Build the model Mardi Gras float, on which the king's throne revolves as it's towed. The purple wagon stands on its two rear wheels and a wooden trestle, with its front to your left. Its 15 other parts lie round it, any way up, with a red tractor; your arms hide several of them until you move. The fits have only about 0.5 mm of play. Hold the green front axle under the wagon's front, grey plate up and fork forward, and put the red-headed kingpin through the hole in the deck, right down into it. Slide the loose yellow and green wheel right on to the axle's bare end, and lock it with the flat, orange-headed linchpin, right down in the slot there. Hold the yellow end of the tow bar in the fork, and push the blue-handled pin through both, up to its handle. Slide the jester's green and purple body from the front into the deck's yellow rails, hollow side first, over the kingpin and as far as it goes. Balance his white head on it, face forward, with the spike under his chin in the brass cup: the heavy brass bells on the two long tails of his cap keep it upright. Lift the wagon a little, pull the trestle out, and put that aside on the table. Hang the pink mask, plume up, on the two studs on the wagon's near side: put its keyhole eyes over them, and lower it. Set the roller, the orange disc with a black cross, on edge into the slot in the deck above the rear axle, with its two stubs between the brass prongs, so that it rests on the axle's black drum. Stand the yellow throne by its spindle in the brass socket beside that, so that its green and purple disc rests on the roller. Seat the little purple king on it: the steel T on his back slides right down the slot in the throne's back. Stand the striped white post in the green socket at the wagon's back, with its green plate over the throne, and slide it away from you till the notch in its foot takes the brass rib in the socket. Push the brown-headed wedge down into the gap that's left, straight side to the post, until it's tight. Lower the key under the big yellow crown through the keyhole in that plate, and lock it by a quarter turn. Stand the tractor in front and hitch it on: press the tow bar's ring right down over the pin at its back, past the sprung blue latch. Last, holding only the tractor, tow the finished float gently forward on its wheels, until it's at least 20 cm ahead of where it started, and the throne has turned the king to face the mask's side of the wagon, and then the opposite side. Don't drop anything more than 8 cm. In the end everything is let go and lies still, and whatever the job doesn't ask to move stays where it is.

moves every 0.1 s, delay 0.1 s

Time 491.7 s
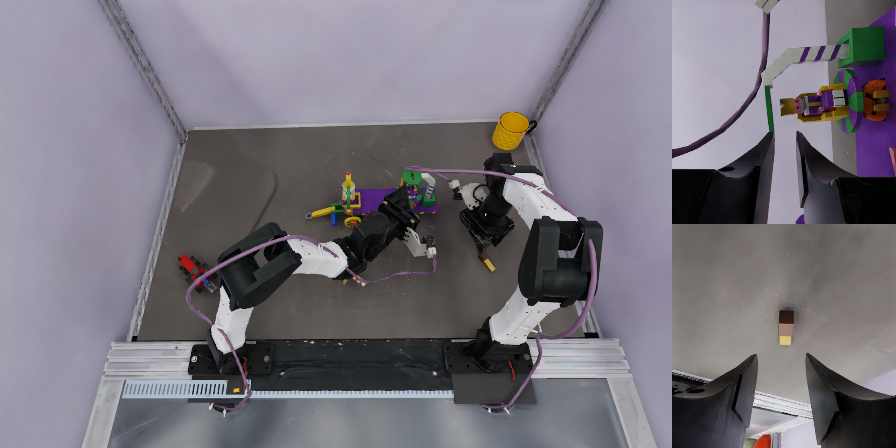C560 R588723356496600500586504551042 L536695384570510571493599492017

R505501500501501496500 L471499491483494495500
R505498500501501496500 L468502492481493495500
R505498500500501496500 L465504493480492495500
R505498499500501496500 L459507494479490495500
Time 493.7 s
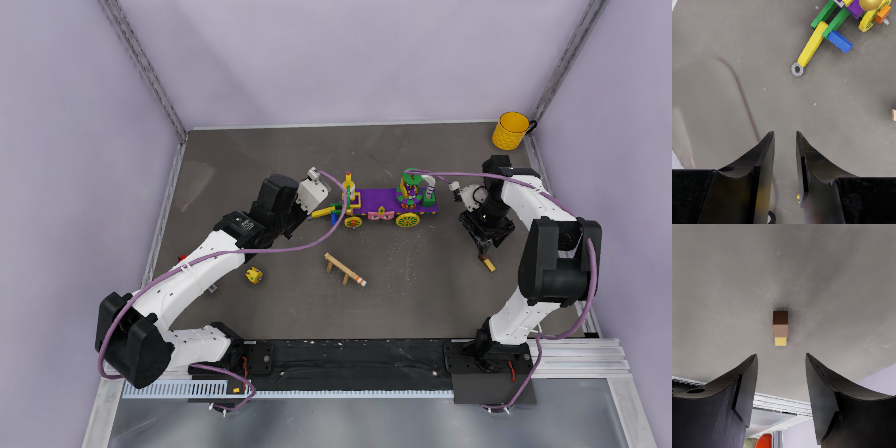C560 R589724356500600500587500550042 L466695371527566570567540437017

L473503476484481487500
L478502479486483488500
L480501481487484488500
L483501482489486489500
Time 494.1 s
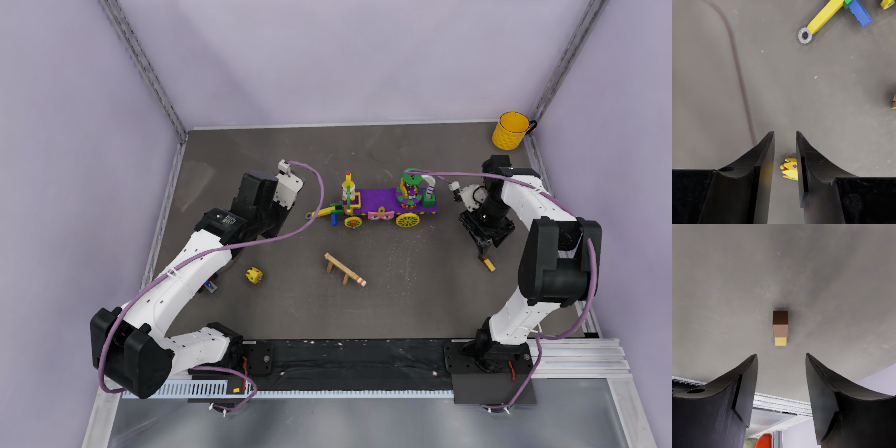C560 R589724356500600500587500550042 L454696366519574565584522450017

L486501483490487490500
L488501485491488491500
L490500486492489491500
L491500488493490492500
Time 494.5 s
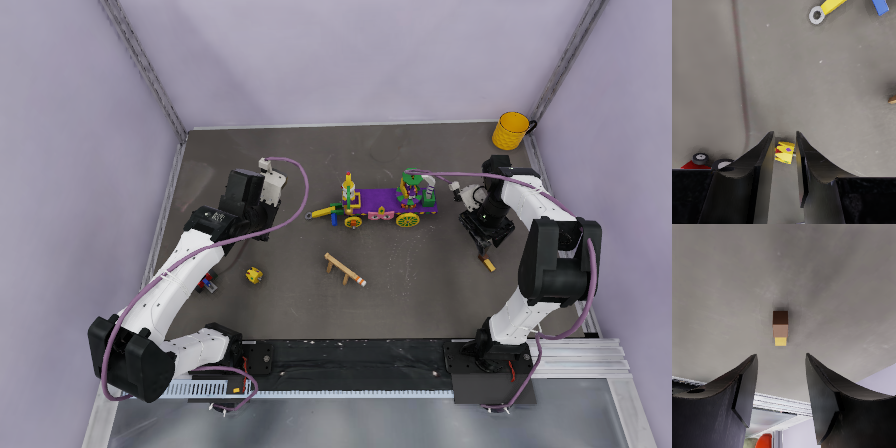C560 R589724356500600500587500550042 L449696364516577561590513460017

L493500488493491492500
L495499490494492493500
L496499491495492493500
L496500494496493494500
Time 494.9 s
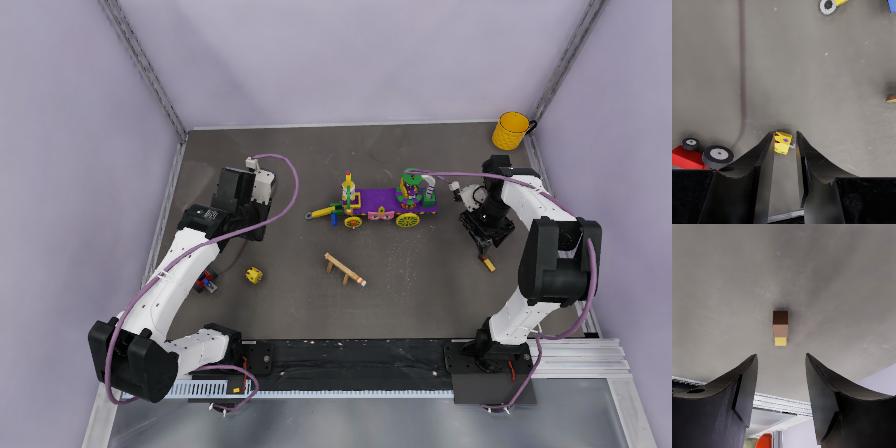C560 R589724356500600500587500550042 L445697362513580558595506469017

L496501495496494495500
L498500496497496496500
L501500496497498496500
L503501495498499497500
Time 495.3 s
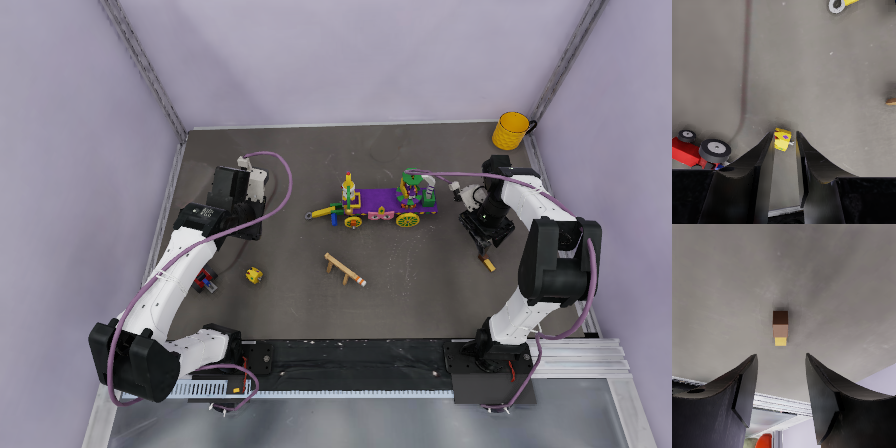C560 R589724356500600500587500550042 L443697362512581558597504475017

L503501495498500497500
L502501495498500497500
L502501495498500498500
L502501496
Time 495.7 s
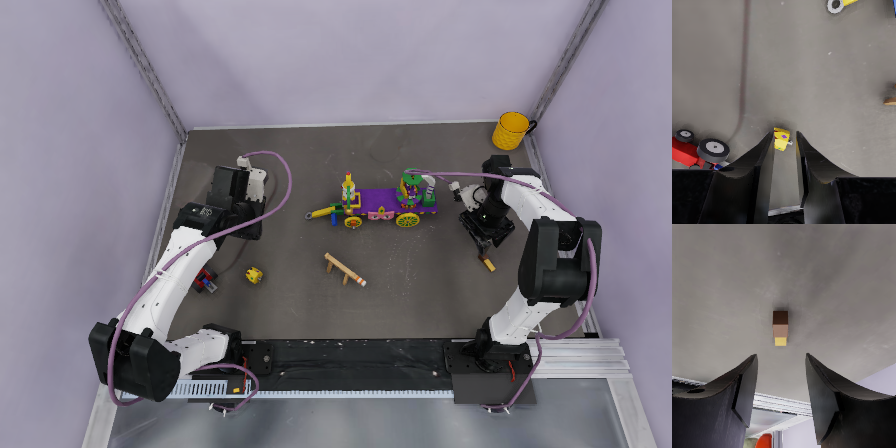C560 R589724356500600500587500550042 L443697362513581557597502475017

L502500497
L501500498
hold
hold
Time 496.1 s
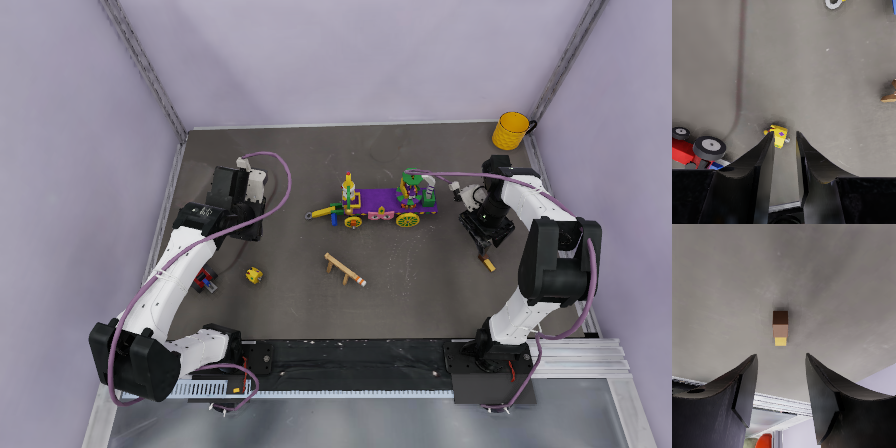C560 R589724356500600500587500550042 L443697361513582556597501476017

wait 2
R501504500499501498500
R502509501498502497500
R502514501498501497500
R500519502
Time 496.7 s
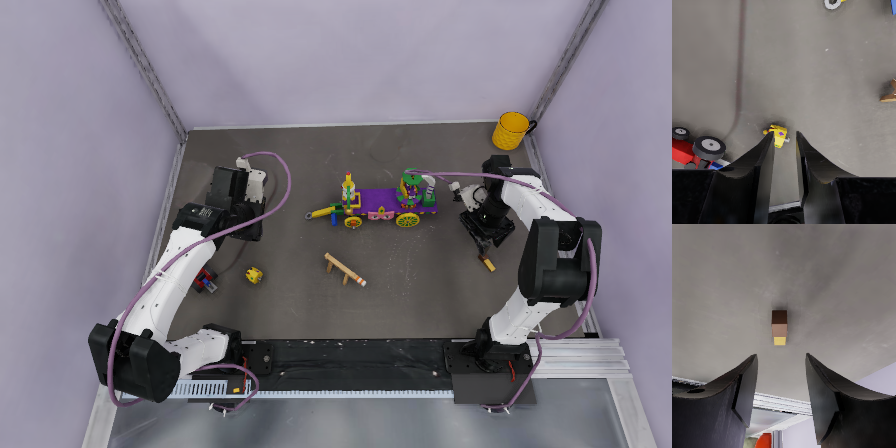C560 R589724356501600500587499550042 L443697361514582556597501476017

R499524502
R498526501
R499526501
R499525501
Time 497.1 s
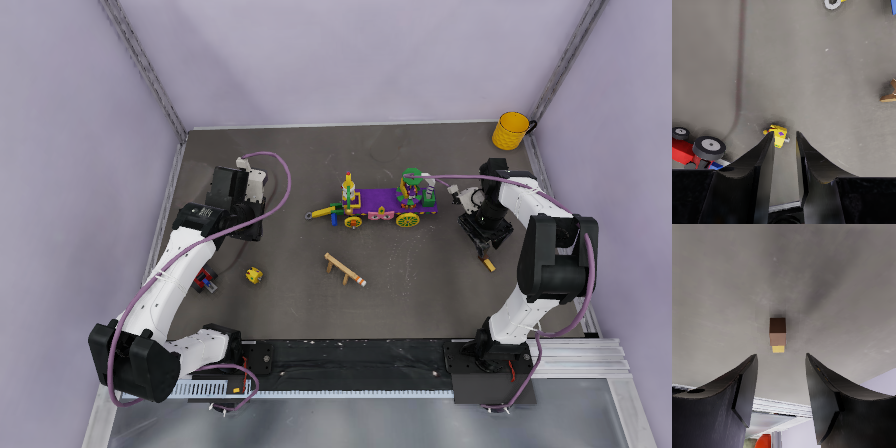C560 R589727356502600499587499550042 L443697361514582556597501476017

R499523499
R499521497497501500500
R499517498
R500513499
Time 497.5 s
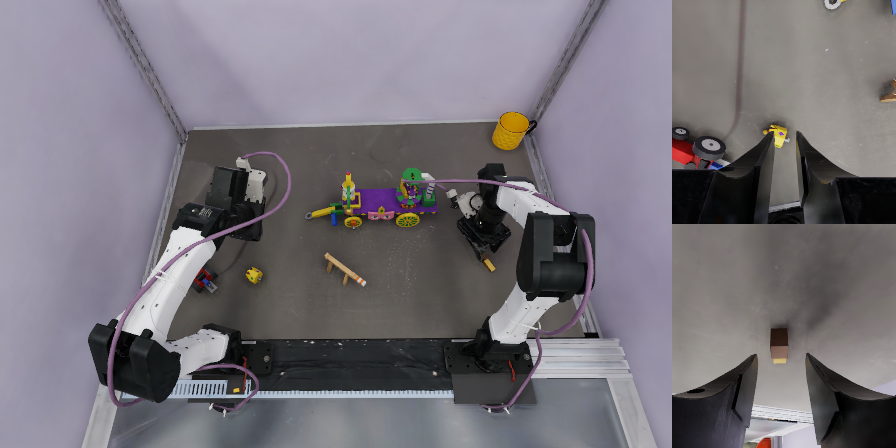C560 R589731356502600499587499550042 L443697361514582556597501476017

R500511499
R500510499
R499510499
R499510499
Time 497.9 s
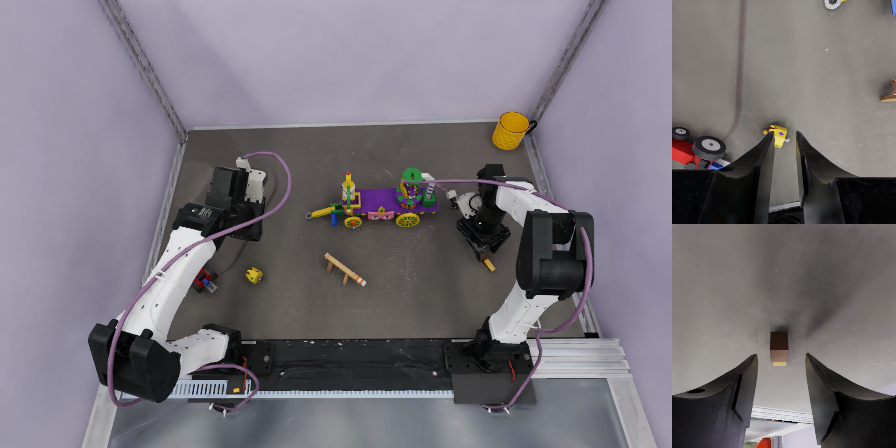C560 R589732356502600498587499550042 L443697361514582556597501476017

R500509498
R500506498
R500502500
hold
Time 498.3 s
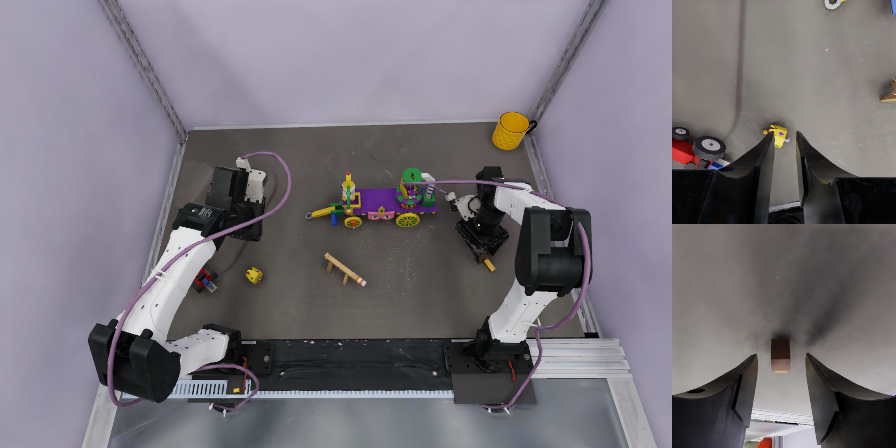C560 R589734355502600497587500550042 L443697361514582556597501476017

hold
hold
R500499500500500500460
R500499500500500500460
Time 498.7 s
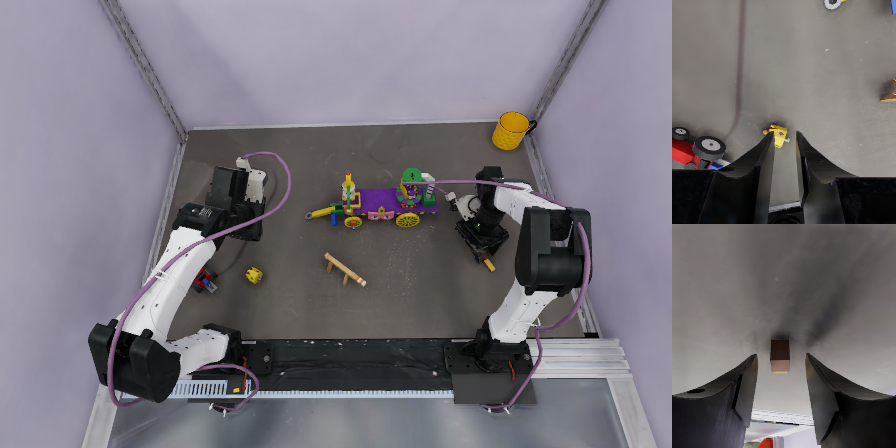C560 R589734356502600497587500549042 L443697361514582556597501476017

R500499500500500500471
R500499500500500500485
R499499499500500500485
R499499498500500500485
R499496498
R499493497
R499490499
R499488500502500499490
R498488502506500499490
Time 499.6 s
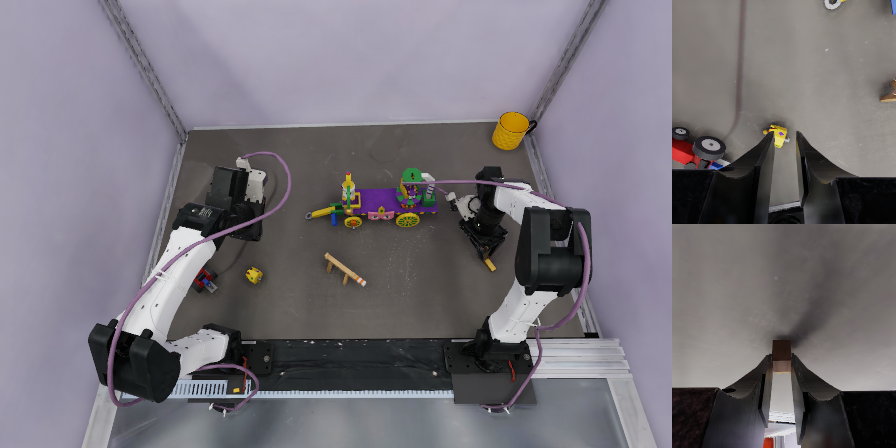C560 R589734355502600496587500549015 L443697361514582556597501476017

R498488504509500498490
R497489505512501497490
R497491505513501497490
R497493507513501497490
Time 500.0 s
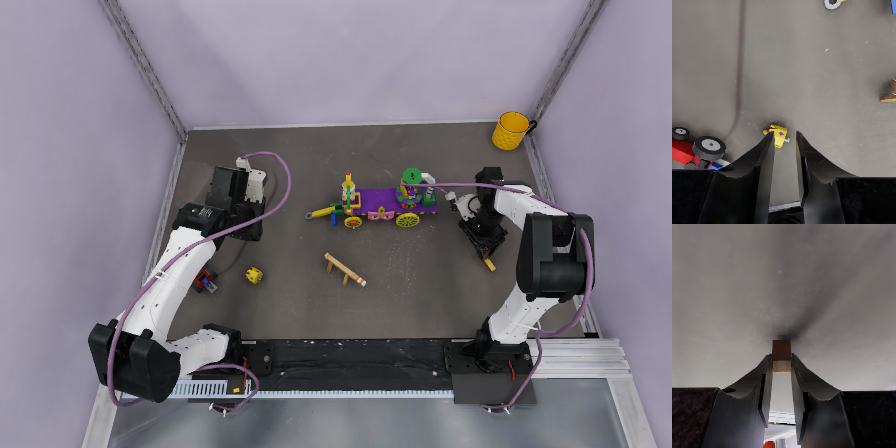C560 R588733355503600501587497549015 L443697361514582556597501476017

R497493509514501497490
R496492511516501496490
R496491512517502496490
R495490514519502496490
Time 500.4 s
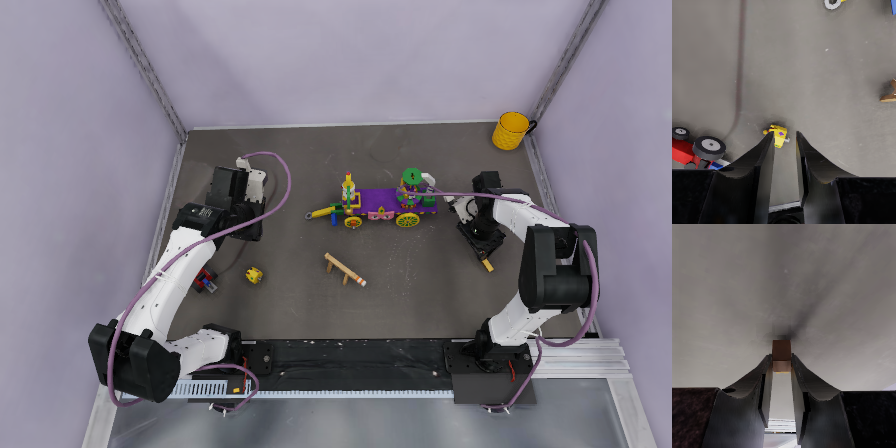C560 R587733355506599510587490548015 L443697361514582556597501476017

R495489517520503497490
R494488519521503497490
R493487521522503497490
R491485523524504498490
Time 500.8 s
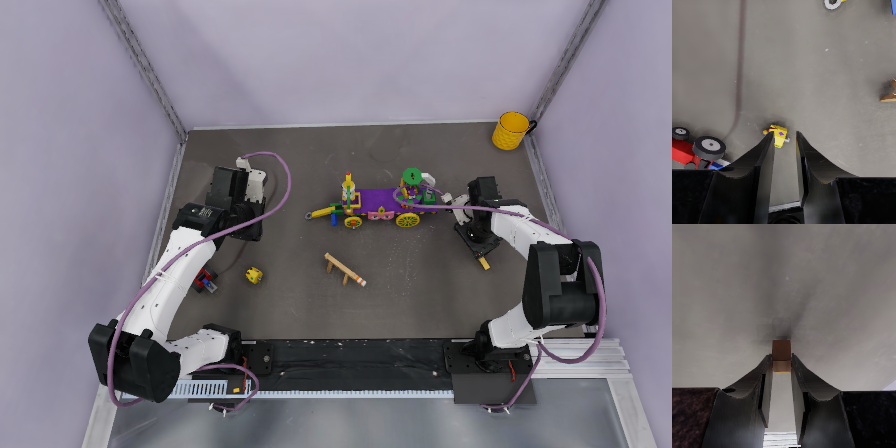C560 R585732356509597523588482545015 L443697361514582556597501476017

R490483524526504498490
R488479528529505499490
R487475531531505500490
R484470535534506502490
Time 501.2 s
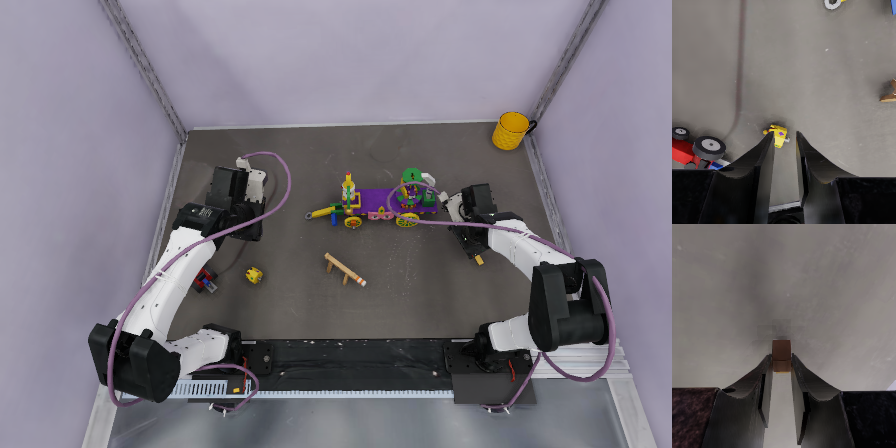C560 R581730359511591540588473539015 L443697361514582556597501476017

R483466537536507504490
R480461539539507506490
R478455540542508509490
R474448541544508512490
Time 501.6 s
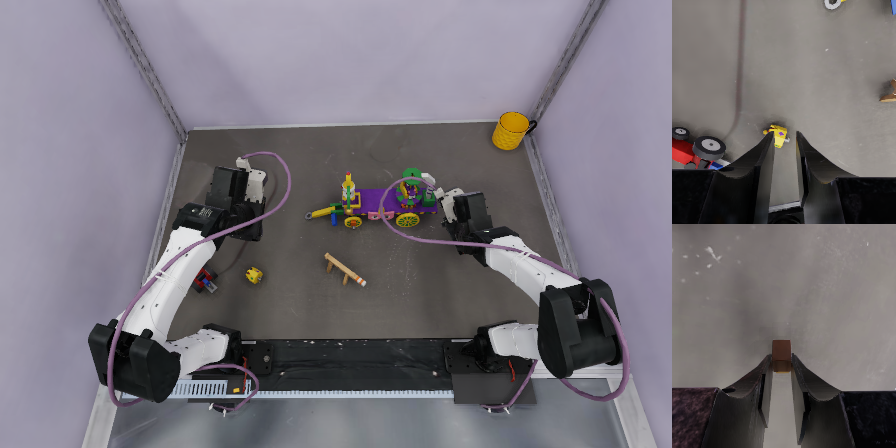C560 R576726364510580559589466530015 L443697361514582556597501476017

R472441542546508515490
R472437541545507517490
R473436538544507519490
R476438532540506519490
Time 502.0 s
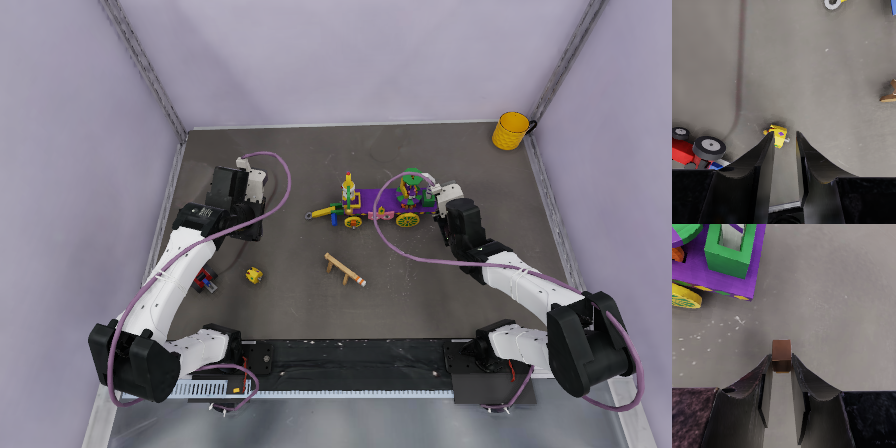C560 R567717373505555583594469515015 L443697361514582556597501476017

R478439527538505520490
R481442523534505519490
R484445521532504519490
R487450518528503517490
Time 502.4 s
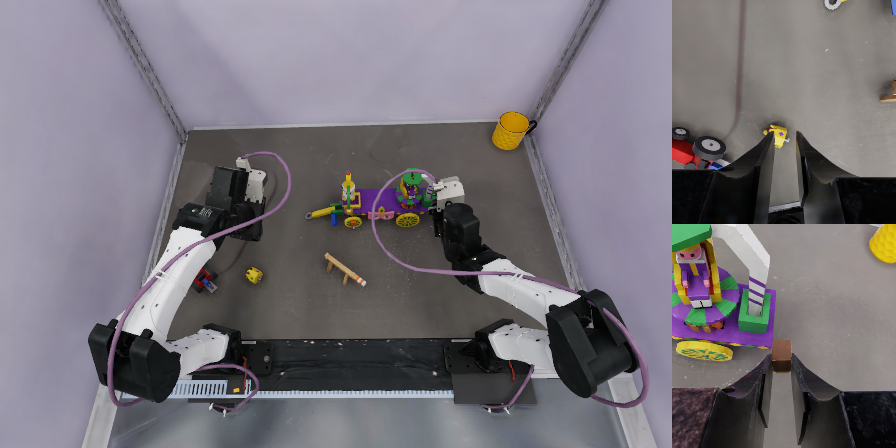C560 R560708379501532595598479506015 L443697361514582556597501476017

R489457516525503516490
R491461513522502515490
R491463512521502514490
R493466511519501513490
